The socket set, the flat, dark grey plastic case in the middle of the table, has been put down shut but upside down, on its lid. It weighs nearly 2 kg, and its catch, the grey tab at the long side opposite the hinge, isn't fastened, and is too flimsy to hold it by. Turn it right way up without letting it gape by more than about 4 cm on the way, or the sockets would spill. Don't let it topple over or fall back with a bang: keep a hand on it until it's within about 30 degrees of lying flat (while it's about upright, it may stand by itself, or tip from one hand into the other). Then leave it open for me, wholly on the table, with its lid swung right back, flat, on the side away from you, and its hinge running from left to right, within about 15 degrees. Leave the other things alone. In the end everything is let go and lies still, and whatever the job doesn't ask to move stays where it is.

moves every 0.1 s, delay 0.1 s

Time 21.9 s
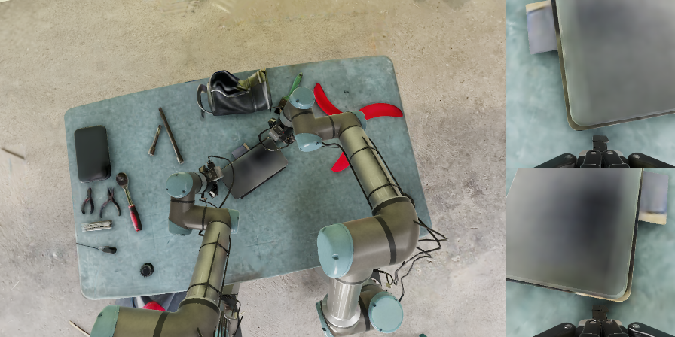C582 R524803320481596481429500571000 L463803278525596511542500409000

R497502497 L504501503
R497501497 L504500503
R497501497 L504500504
R497500498 L504499504
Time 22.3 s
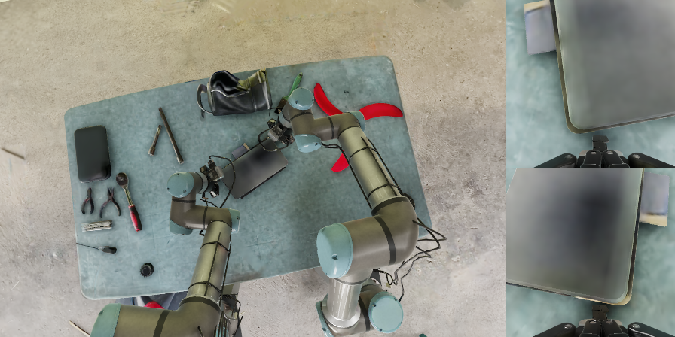C582 R523803320481596481429500571000 L464803279525596511542500409000

R497500498 L504499504
R497500498 L504499504
R498500498 L504499503
R498500497 L504499503
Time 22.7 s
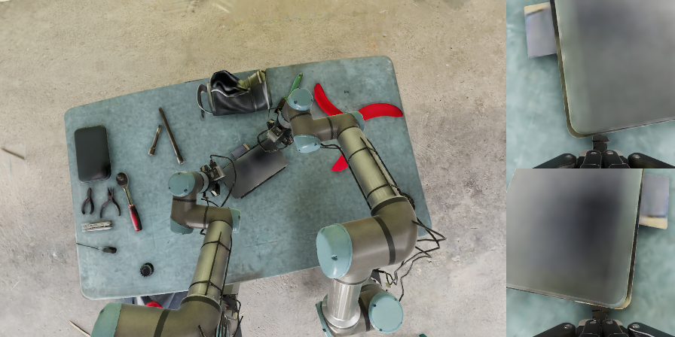C582 R523803319481596481429500571000 L465803279525596511542500409000

R497500497 L504499503
R497500497 L504499503
R497499497 L504499503
R497499497 L504498503
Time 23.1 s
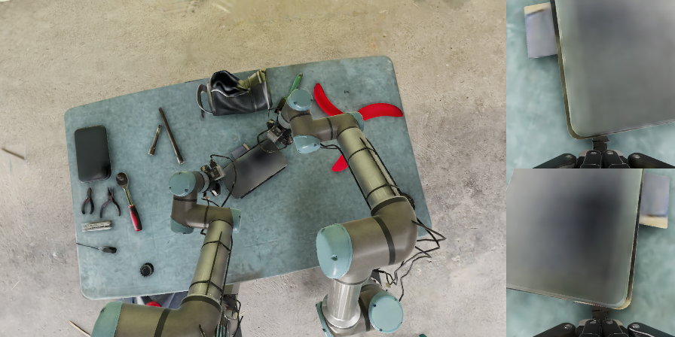C582 R523803319481596481430500571000 L465804279524596511543500410000

R497499497 L504498503
R497499497 L504498503
R497499497 L504498503
R497499497 L504498503
R497499497 L504498503
R497499497 L504498503
R497499497 L504498503
R497499497 L504498503
R497499497 L504498503
R497499497 L504498503
R497499497 L504498503
R497499497 L504498503
R496499496 L505498503
R496498496 L505497503
R496497496 L505496503
R496496496 L505494503
R496494496 L505493503
R496493496 L505492503
R496492496 L505490503
R497492497 L505489504
R497491497 L505489504
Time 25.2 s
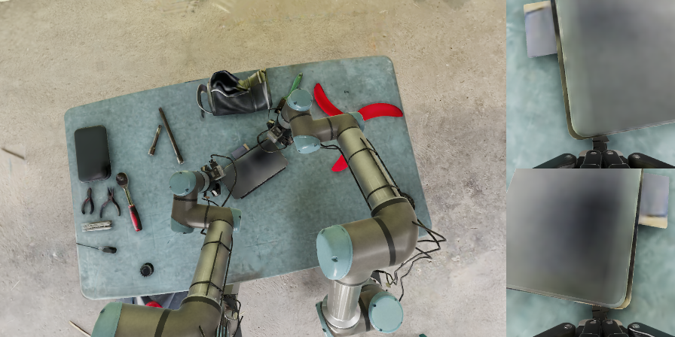C582 R523802319481596481430500571000 L465803279524597510543499410000

R497491497 L505489504
R497491497 L505489504
R497491497 L505488504
R497491497 L506488503
